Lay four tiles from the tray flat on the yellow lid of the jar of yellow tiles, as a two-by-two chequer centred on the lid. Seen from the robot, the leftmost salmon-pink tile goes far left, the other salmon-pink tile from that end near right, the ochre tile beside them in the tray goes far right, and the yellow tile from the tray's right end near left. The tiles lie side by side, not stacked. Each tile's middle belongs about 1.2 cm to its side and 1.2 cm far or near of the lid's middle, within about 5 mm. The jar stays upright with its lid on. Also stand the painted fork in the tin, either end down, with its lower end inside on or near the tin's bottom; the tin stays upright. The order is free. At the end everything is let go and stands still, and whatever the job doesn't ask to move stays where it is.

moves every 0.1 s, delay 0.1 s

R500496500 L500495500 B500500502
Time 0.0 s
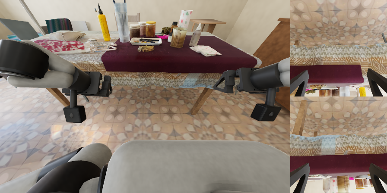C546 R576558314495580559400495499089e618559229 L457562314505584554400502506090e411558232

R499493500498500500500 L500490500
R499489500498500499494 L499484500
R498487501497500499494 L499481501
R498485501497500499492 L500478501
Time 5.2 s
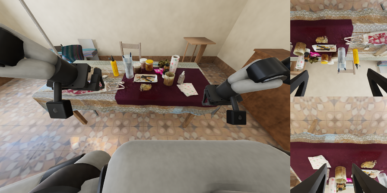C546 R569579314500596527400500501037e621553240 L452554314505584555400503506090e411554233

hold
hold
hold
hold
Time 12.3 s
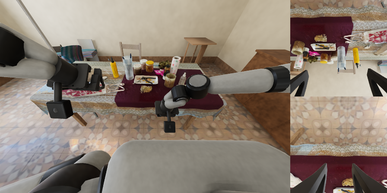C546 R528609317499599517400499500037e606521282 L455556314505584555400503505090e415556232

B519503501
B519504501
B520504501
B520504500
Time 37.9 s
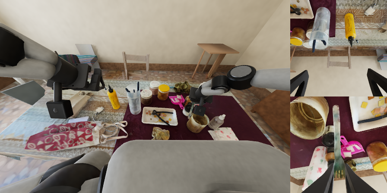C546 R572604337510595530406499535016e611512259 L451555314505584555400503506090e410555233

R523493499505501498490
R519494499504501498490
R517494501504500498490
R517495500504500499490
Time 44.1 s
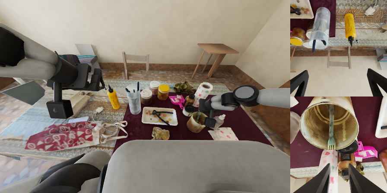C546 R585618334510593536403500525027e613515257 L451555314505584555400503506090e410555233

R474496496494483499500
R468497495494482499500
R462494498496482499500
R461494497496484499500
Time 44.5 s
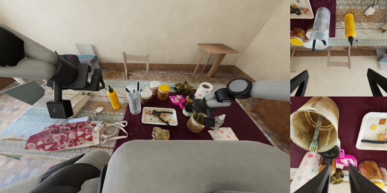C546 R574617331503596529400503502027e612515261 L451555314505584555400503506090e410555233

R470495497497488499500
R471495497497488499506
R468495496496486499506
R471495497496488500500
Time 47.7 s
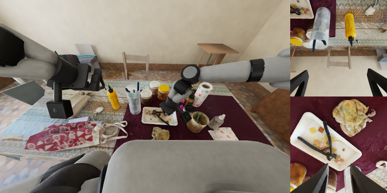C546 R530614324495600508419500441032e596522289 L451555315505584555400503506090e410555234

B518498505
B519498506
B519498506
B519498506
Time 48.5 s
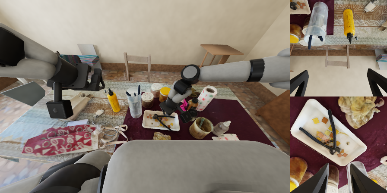C546 R531612323495600508419500442032e597520288 L452553314506584555400503506090e410554234

B519498506
B519498506
B519497506
B519497506
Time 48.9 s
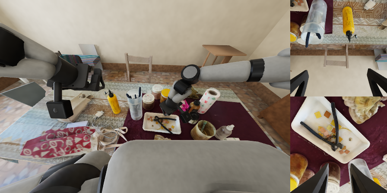C546 R528614323495600508419500441032e594522287 L449555313505584555400503506090e408555232

B519497506
B519498506
B519498506
B519498506
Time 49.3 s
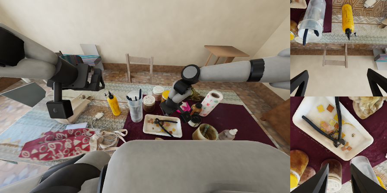C546 R535618325495600507419500441032e602526290 L456559315505584555400503505090e415559234

B519498506
B519498506
B519498506
B519498506
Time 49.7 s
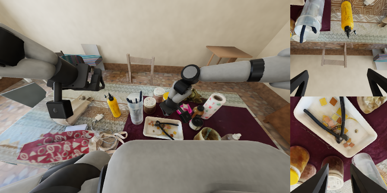C546 R531613324495600508419500441032e597520288 L452554314505584555400503506090e410554233

B519498506
B519498506
B519498506
B519498507
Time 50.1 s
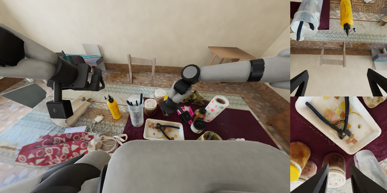C546 R529612326495600508418500443032e594520289 L449553318506584554400503507090e407553237

B519499507
B519499506
B514499504
B510500502
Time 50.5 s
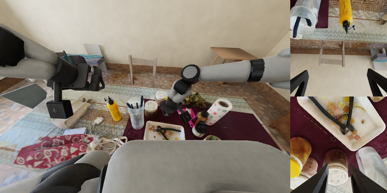C546 R531616326495600508418500442032e596523290 L451557318506584554400503507090e409557237

B505500501
hold
hold
hold
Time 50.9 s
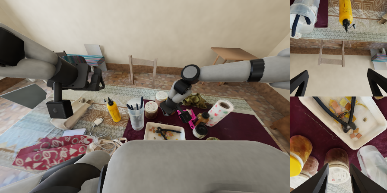C546 R533615327495600508419500442032e599523291 L454556317506584555400503506090e413556237

R496504500500496499500
R493509499499491499500
R486516498499486499500
R484522495499483499500
R482524493498481499500
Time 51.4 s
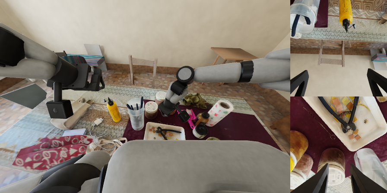C546 R531617327495600507425501434032e597525294 L454556317506584555400503506090e413556237

R481523494498481499500
R481523496499482498500
R481523494498482498500
R481522494498481499500
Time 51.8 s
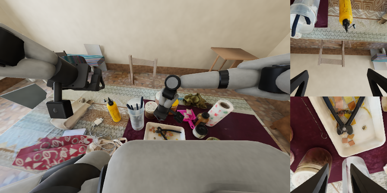C546 R525627326497600504448502415032e590536301 L454556317506584555400503506090e413556237

R481522495498481499500
R481523494498482499500
R481522494499482499500
R486520492498481498500e472496509
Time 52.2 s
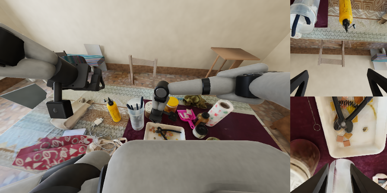C546 R518635326498600502471502404032e582543305 L454556317506584555400503506090e413556237

R487515495498481499500e469485509
R488515502501486499500
R486517505502493500500
R490518499501496500500
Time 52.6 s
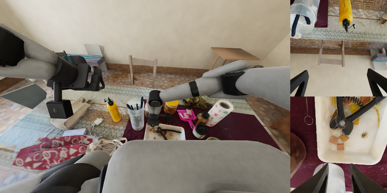C546 R514643325500600500491500400032e572542308 L454556317506584555400503506090e413556237

R495519492e482497502
R497516496e482492502
R498510503
R495506505
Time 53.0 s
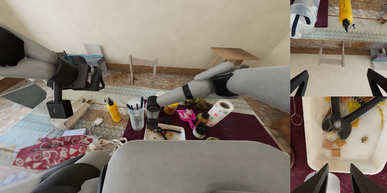C546 R513651322501600498494499400032e566543309 L454556317506584555400503506090e413556237

R497508500
R497508500e486493501
R498508499e484491501
R498505501
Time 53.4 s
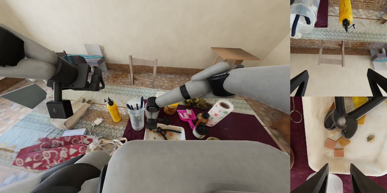C546 R513654322501600498493498400032e563543309 L454556317506584555400503506090e413556237

R495504504
R497504501
R498503500e493496500
R498502498e494496500
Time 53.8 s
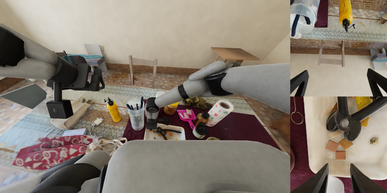C546 R512655324501600500493500400032e561542309 L454556317506584555400503506090e413556237

hold
R499499502
R498500501
hold
R497507500
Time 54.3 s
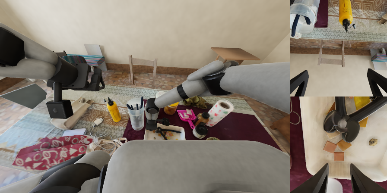C546 R512655323501600500494500400032e559542309 L454556317506584555400503506090e413556237

R497512499500499501500
R497514497
R498512495
R499508497e491500500
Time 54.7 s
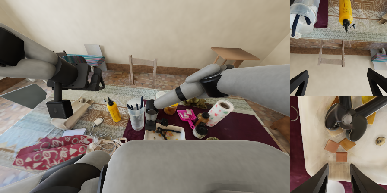C546 R511659324500600501494501400032e558544309 L454556317506584555400503506090e413556237

R499506498e491498500
R500505499
R499504501
R500505499
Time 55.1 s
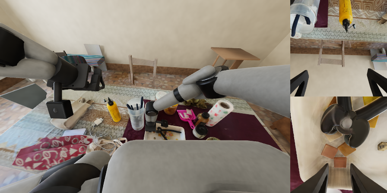C546 R511661323500600500495501400032e556545309 L454556317506584555400503506090e413556237

R499507497
R499507497
R499505498
R499505497
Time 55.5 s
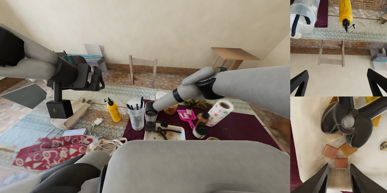C546 R511662324500600500494500400032e555546309 L454556317506584555400503506090e413556237

R500505497
R500505497
R500505497
R500505497
R500505497
R500505497
R500505497
R500505497
R500505497
R500505497
R500505497
R500503497500499500495
R500501497500499500495
R499502497500499500492
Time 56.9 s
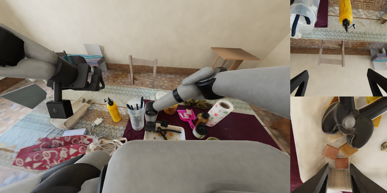C546 R511662324500600500494500400029e555546309 L454556317506584555400503506090e413556237

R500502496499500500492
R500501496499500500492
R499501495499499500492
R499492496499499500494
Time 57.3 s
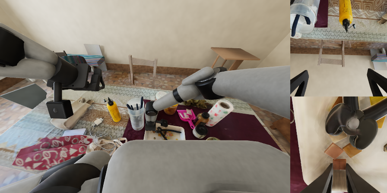C546 R511662325500600501494501400018e555545309 L454556317506584555400503506090e413556237

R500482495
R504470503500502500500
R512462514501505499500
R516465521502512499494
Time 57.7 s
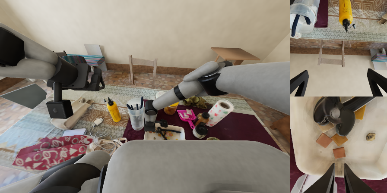C546 R510655322499600498495498400013e557541309 L454556317506584555400503506090e413556237

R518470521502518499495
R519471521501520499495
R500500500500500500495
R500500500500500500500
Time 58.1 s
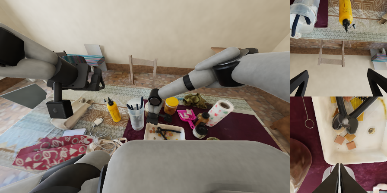C546 R515645329499600501476501403001e563533309 L454556317506584555400503506090e413556237

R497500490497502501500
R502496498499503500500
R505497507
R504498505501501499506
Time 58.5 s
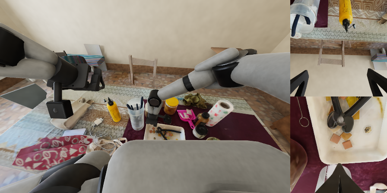C546 R513646325498600498476497403000e563533309 L454556317506584555400503506090e413556237

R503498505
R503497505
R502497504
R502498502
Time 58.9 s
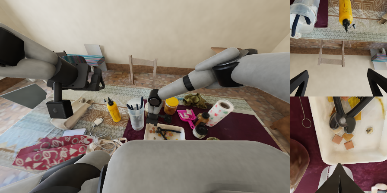C546 R514645326499600499476498403000e563533309 L454556317506584555400503506090e413556237

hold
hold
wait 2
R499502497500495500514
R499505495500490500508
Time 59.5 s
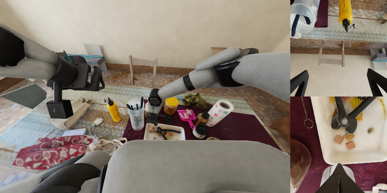C546 R514645327499600499476499403002e563533309 L454556317506584555400503506090e413556237

R497508489500484500513
R494510485499480500508
R492509485499479501517
R492508486499479501512
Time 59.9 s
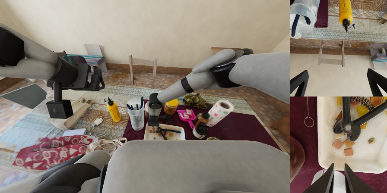C546 R515649325500600500497500400018e560533309 L454556317506584555400503506090e413556237

R495508490500486500510
R495508492499494500505e487500500
R496508495e489500500
R498507497500498501500
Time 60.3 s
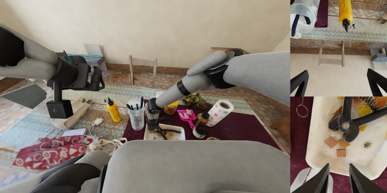C546 R514652321500600500513500401030e557534309 L454556317506584555400503506090e413556237

R497506499
R498507496500498500500
R497508495499497500500
R497506495
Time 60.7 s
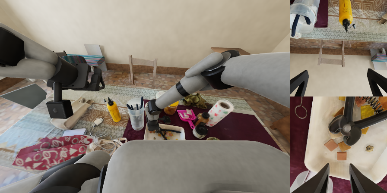C546 R514654322500600501514501401030e555535309 L454556317506584555400503506090e413556237

R497504496
R498502496
R498502496
R498502495
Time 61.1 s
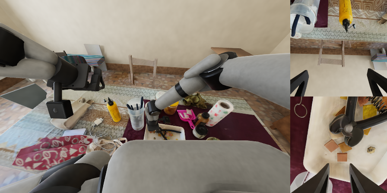C546 R514655322500600501515501401030e555536309 L454556317506584555400503506090e413556237

R498501495
R498501497
R499500498
hold
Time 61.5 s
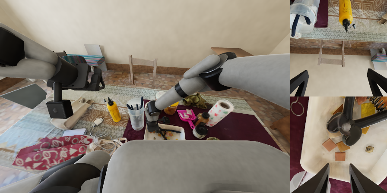C546 R513655321500600500516500401030e554536309 L454556317506584555400503506090e413556237

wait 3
R499506499
R499512498
R498514496
R498511497
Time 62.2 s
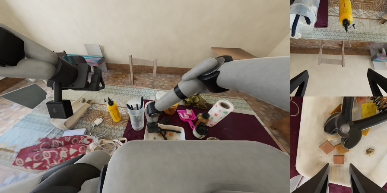C546 R513658320500600499516499401030e554538309 L454556317506584555400503506090e413556237

R497506500
R499505501
R499506501
R500506502e494502499
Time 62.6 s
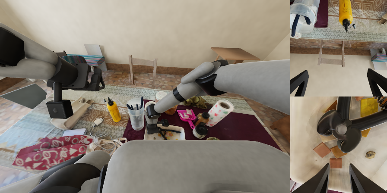C546 R513661319500600499516499401030e553541309 L454556317506584555400503506090e413556237

R499506501e494502499
R498505502
R497505503
R498504502
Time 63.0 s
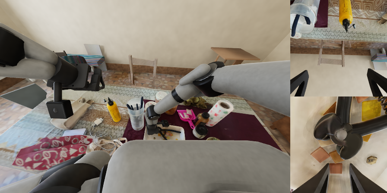C546 R513663319500600499516499401030e552542309 L454556317506584555400503506090e413556237

R499504501
R499504501
R499504501
R499504501
R499504501
R499504501
R499504501
R499504501
R499504501
R499504501
R499504501
R499504501
R499497502
R498491503
R498495505
R500500505
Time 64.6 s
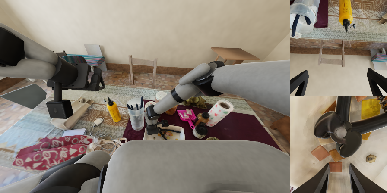C546 R512662319500600499517499402030e552542309 L454556317506584555400503506090e413556237

R500502504
R499504502
R499506500
R498505500
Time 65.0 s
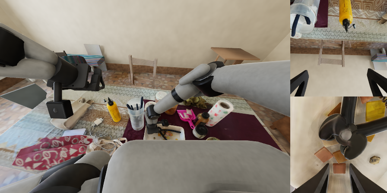C546 R513663320500600500516500401030e552542309 L454556317506584555400503506090e413556237

R498504500
R498504500
R498504500
R498503500
